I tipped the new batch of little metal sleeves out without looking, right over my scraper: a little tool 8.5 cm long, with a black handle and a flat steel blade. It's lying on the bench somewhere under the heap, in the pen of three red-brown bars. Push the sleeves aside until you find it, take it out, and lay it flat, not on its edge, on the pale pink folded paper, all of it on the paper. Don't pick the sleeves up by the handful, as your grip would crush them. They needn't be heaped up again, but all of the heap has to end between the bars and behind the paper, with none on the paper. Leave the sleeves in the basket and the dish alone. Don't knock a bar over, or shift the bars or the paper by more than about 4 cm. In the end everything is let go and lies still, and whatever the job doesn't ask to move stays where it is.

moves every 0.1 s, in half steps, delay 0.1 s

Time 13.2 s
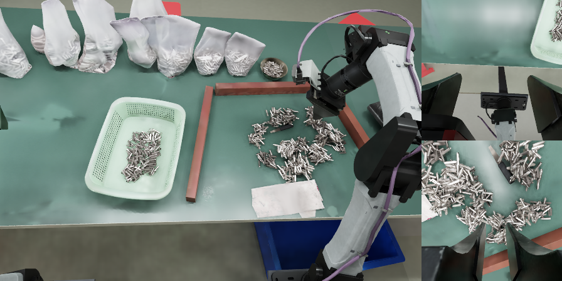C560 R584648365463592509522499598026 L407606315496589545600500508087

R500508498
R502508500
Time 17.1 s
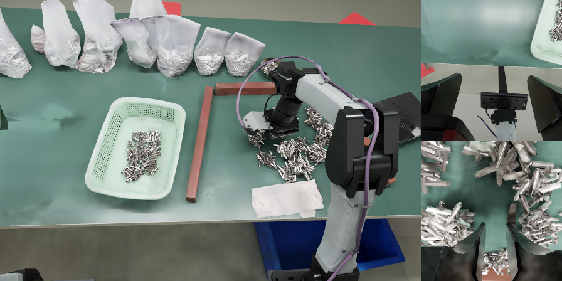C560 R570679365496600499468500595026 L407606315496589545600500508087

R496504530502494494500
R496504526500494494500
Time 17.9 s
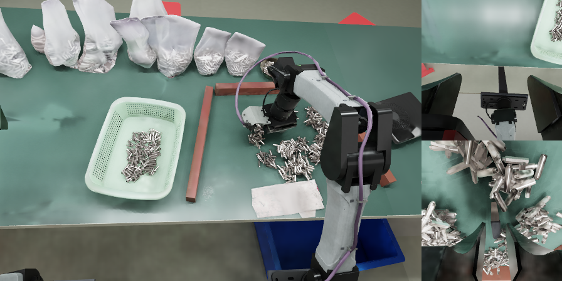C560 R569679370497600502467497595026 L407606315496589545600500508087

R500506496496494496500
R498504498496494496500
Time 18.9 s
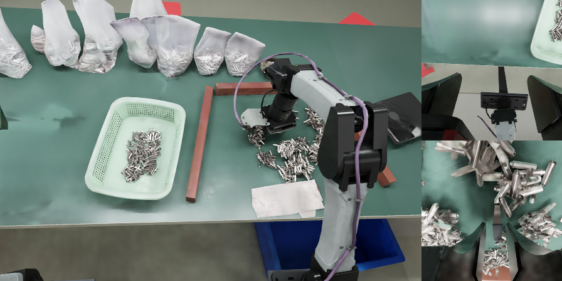C560 R569680369499600499464501593026 L407606315496589545600500508087

R504516506
R503516508
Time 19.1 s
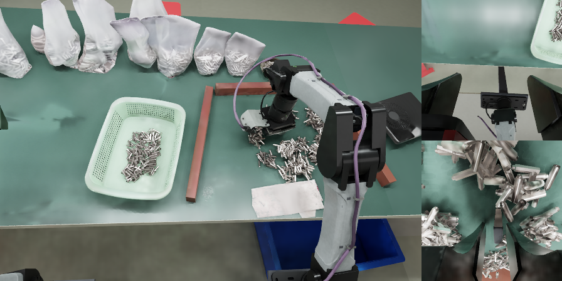C560 R569681369499600498464502593026 L407606315496589545600500508087

R503516508
R500500500500500500500
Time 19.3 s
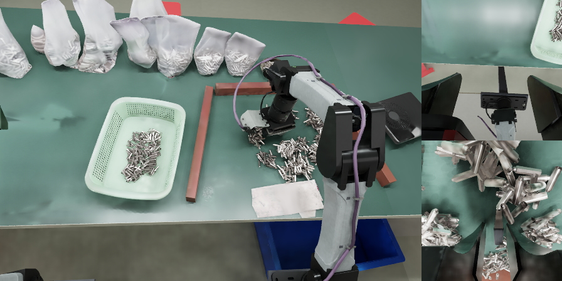C560 R569681369499600498464502593026 L407606315496589545600500508087

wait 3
R500500500500500500474
R500500500500500500474
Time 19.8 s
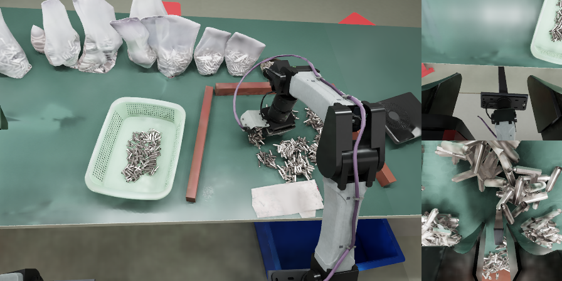C560 R569681369499600498464502593012 L407606315496589545600500508087

R500500500500500500488
R500500500500500500488
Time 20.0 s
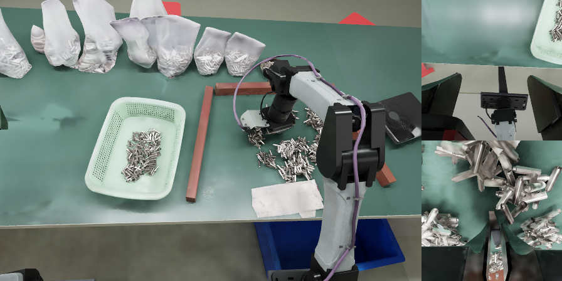C560 R569681369499600498464502593012 L407606315496589545600500508087

R500500500500500500488
R502494498
R502488496
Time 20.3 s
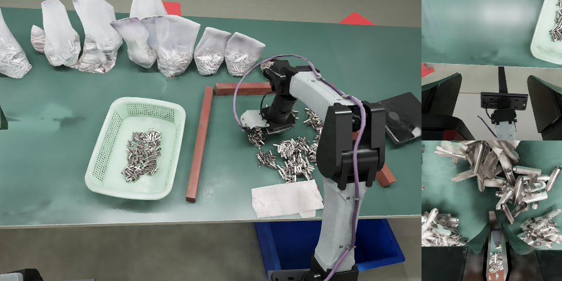C560 R569681369499600498464502593012 L407606315496589545600500508087

R507480490
R509474487
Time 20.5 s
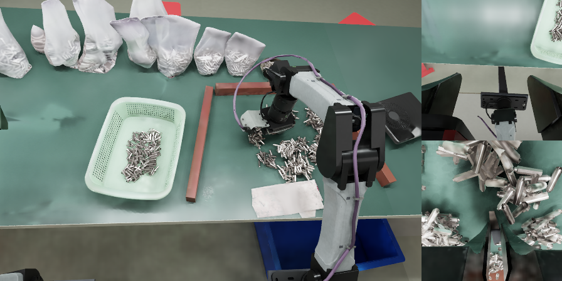C560 R569681369500600497464502593012 L407606315496589545600500508087

R511452485
R511430481
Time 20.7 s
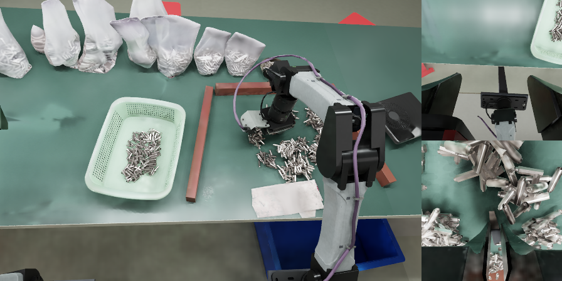C560 R569681369500600497463503593012 L407606315496589545600500508087

R511394479
R509360485506502500490
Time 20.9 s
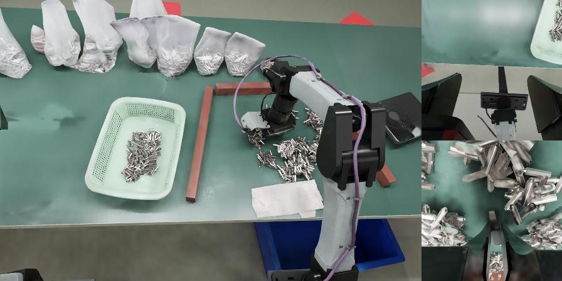C560 R569680367500600494463506593012 L407606315496589545600500508087

R506372496510502503490
R508404495510502503490
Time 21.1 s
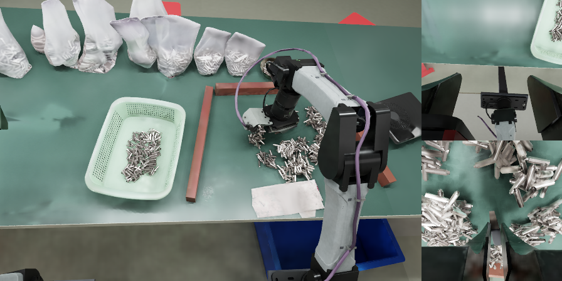C560 R569671367500600495463504593012 L407606315496589545600500508087

R509442487
R509464489
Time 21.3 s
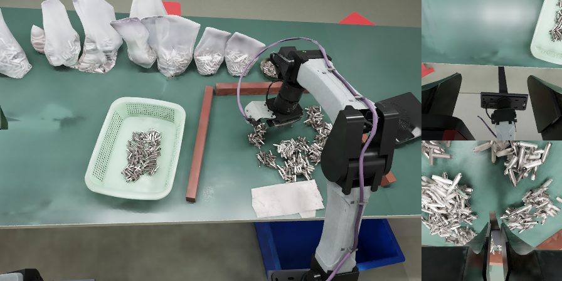C560 R569668366500600495463504593012 L407606315496589545600500508087

R506464494506502500490
R506464496508502501490
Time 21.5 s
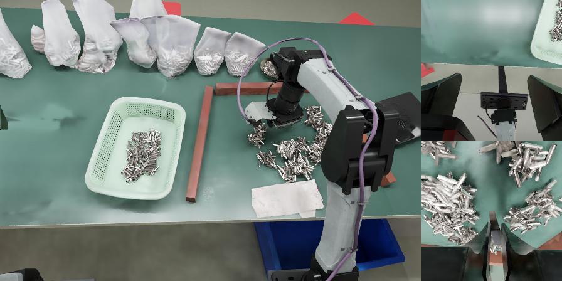C560 R569668366500600494463505593012 L407606315496589545600500508087

R504466498508502503490
R504472498506502500490
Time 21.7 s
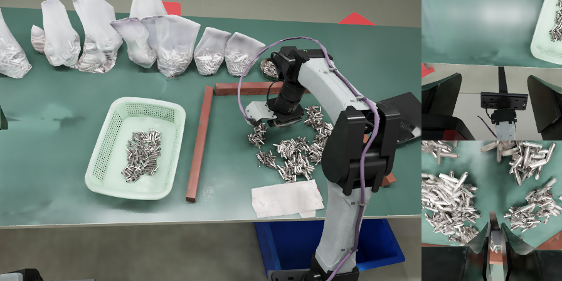C560 R569665366500600497463503593012 L407606315496589545600500508087

R502490496
R502506496
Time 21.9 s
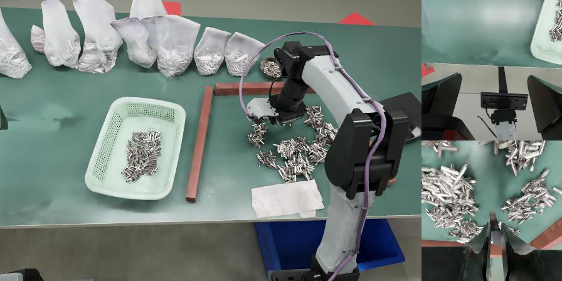C560 R569662366499600499463501593012 L407606315496589545600500508087

R502512496
R502510498
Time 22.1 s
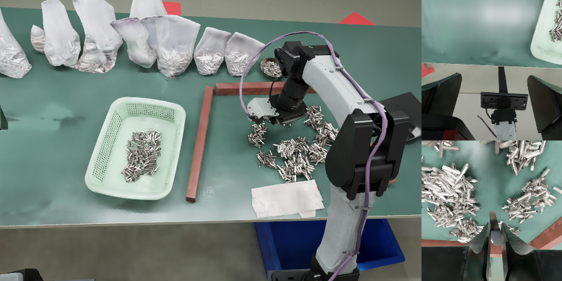C560 R569662366500600499463501593012 L407606315496589545600500508087

R502508498
R500506502
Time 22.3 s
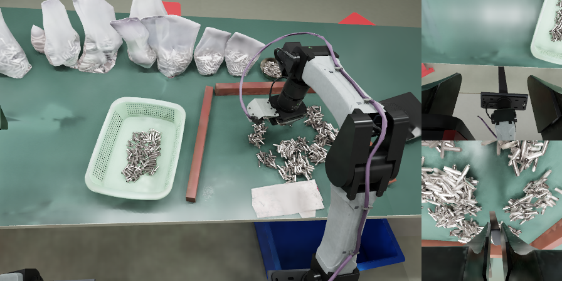C560 R569663365500600498463502593012 L407606315496589545600500508087

R502506500
R502506500
R500506502
R500506500
R500506502
R500506502
R500506502
R500506500
R500506500
R500506500
R500506500
R497506478500504500490
R493508453500506500490
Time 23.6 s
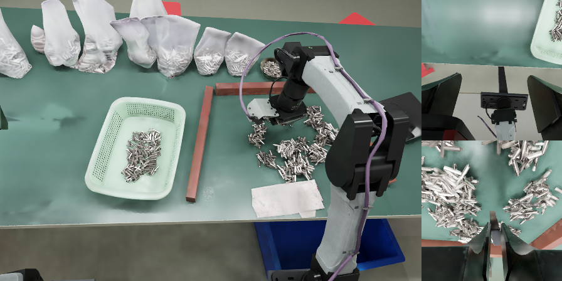C560 R570664365500600497463503593012 L407606315496589545600500508087

R491502431502510502490
R486472433514514503490
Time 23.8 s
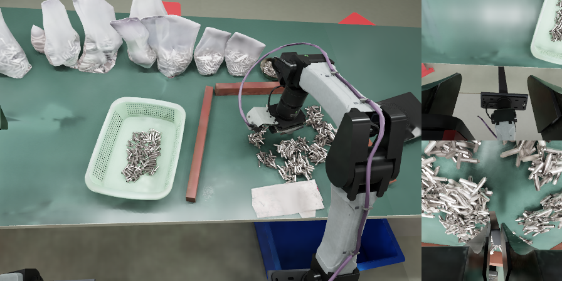C560 R571671356502599487466513593012 L407606315496589545600500508087

R477452446524514504490
R470454446526512504490
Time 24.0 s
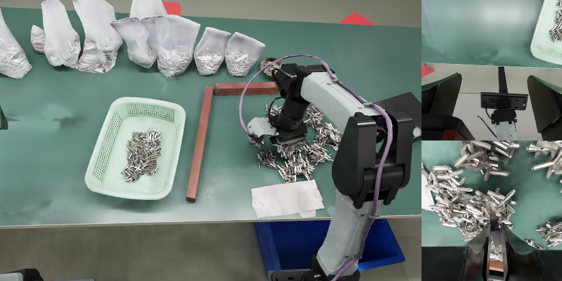C560 R571669349502599488469512594012 L407606315496589545600500508087

R470468442522514503490
R474478436518514505490
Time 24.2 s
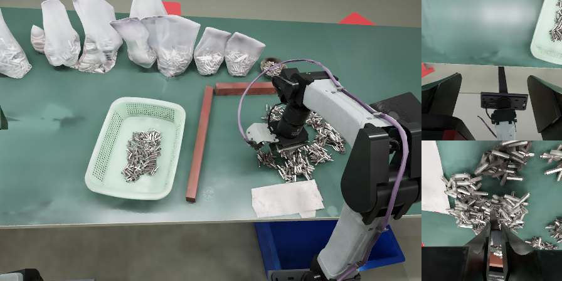C560 R570667344502599490470510595012 L407606315496589545600500508087

R480478467518512505490
R478476466520512505490
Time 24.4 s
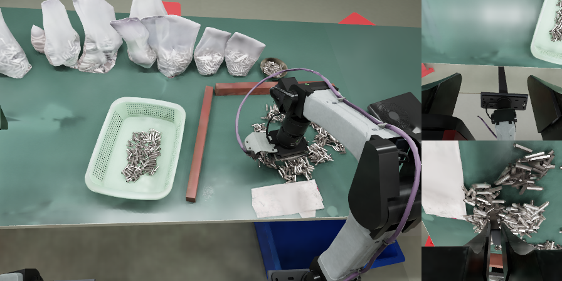C560 R569668335502599489474511596012 L407606315496589545600500508087

R477478458520512505490
R474482434516512505490
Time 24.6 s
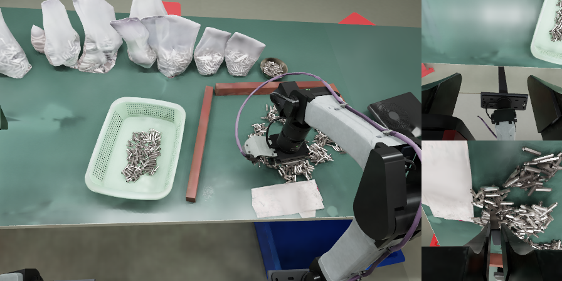C560 R568668332502600491477509597012 L407606315496589545600500508087

R477478458516510505490
R477482460518512507490
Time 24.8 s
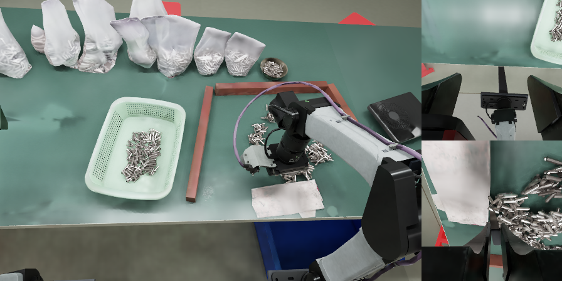C560 R567667325502600491478509597012 L407606315496589545600500508087

R477490452516514507490
R476494432514514507490
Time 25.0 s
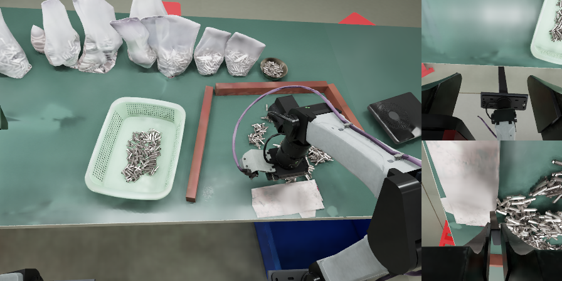C560 R567668321502600492481509598012 L407606315496589545600500508087

R475510446514512507490
R478524468516510507490
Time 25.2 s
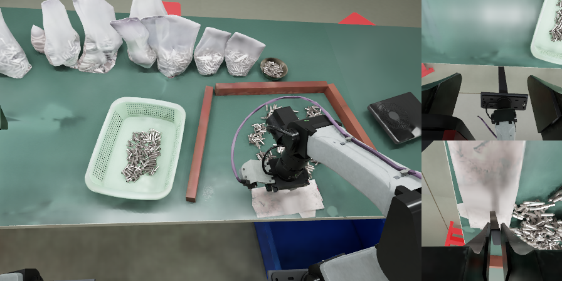C560 R566668315503600492483509598012 L407606315496589545600500508087

R481534485514510507490
R480528497516508507490
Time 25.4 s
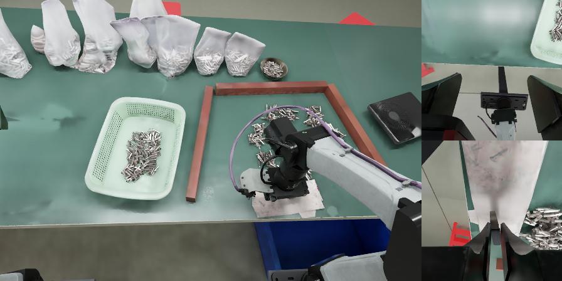C560 R566672310504599491486510598012 L407606315496589545600500508087

R479520513517504509490
R479516519517502509490
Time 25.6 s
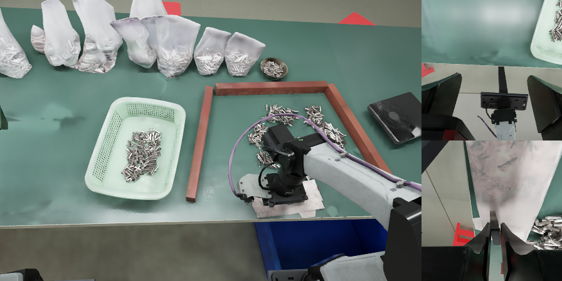C560 R566675309504600491487509599012 L407606315496589545600500508087

R481514521515502509490
R481512519513500509490
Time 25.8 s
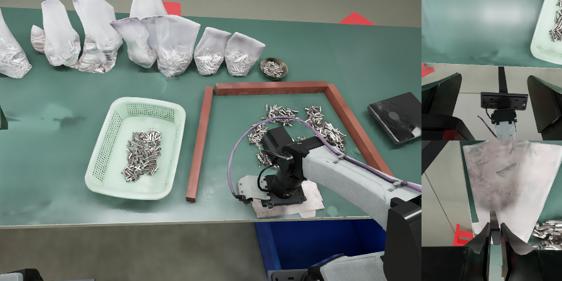C560 R566676309503600493488507599012 L407606315496589545600500508087

R483514517512500507490
R483516515510500507490
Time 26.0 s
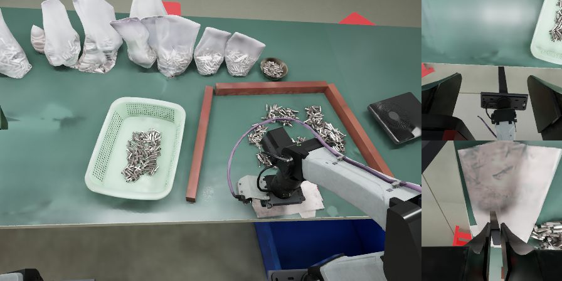C560 R566677310502600494488506599012 L407606315496589545600500508087

R485518513508500507490
R485516511508498507490
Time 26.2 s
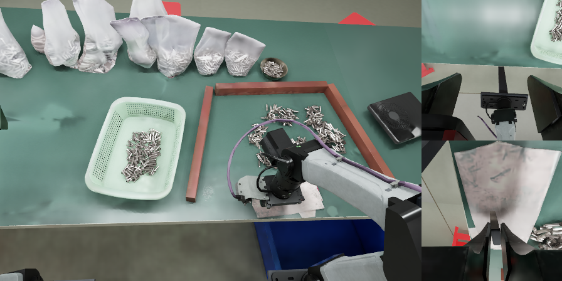C560 R566678310502600495488505599012 L407606315496589545600500508087

R485510511508498505490
R485506511508498505490
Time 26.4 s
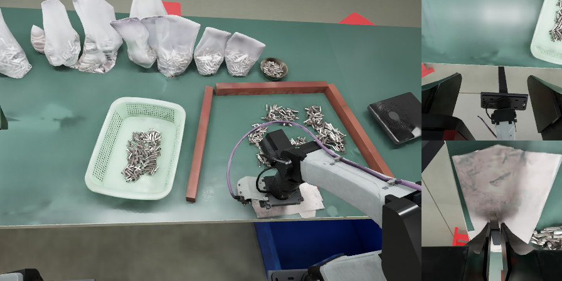C560 R566679310502600495488505599012 L407606315496589545600500508087

R485502511508498505490
R485502509506500504490
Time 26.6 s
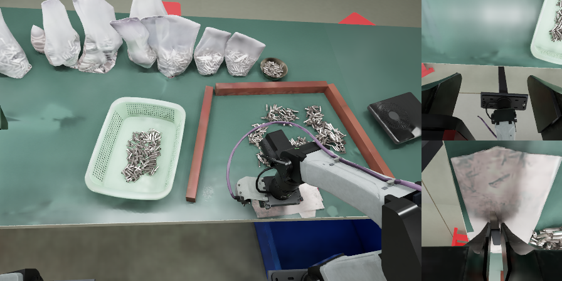C560 R565680310502600496488504599012 L407606315496589545600500508087

R487502507506500504490
R487502507506500506490
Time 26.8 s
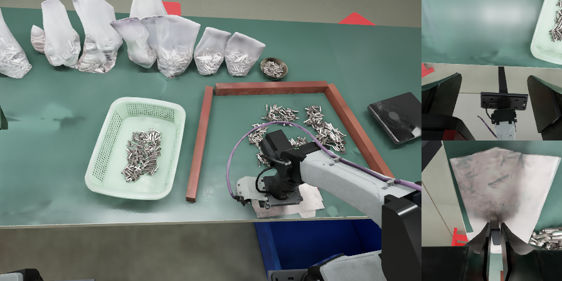C560 R565680310501600496488504599012 L407606315496589545600500508087

R489502507504500504490
R492500505
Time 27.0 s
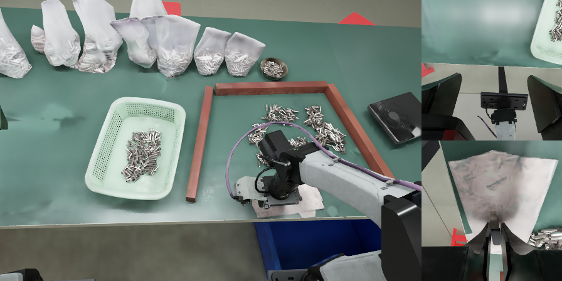C560 R565680311501600497488503599012 L407606315496589545600500508087

R492498505
R494498504
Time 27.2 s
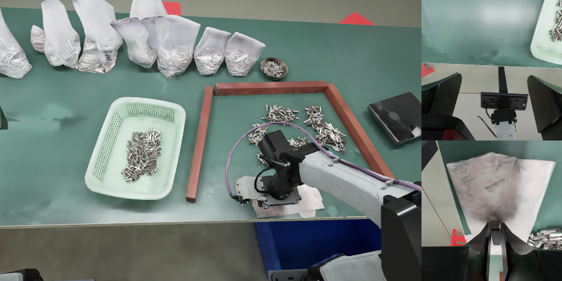C560 R564680311501600498488502599012 L407606315496589545600500508087

R496498502
hold
